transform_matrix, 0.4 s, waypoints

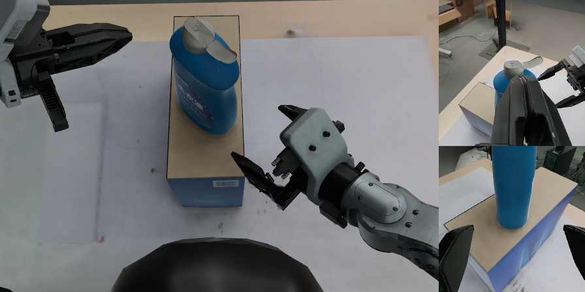R 294 -37 237, 64 67 -38, 72 -69 0, 76. L 315 103 409, 45 -85 -29, -88 -47 0, 0. Camera 80 10 784, 34 1 -94, 2 -100 0
right matrix: 0.261 0.722 0.640 0.294 0.271 -0.692 0.670 -0.037 0.927 -0.001 -0.376 0.237; gripper: 0.076
left matrix: 0.140 -0.884 0.446 0.315 -0.255 -0.467 -0.846 0.103 0.957 0.005 -0.291 0.409; gripper: 0.000

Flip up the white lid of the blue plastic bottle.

done
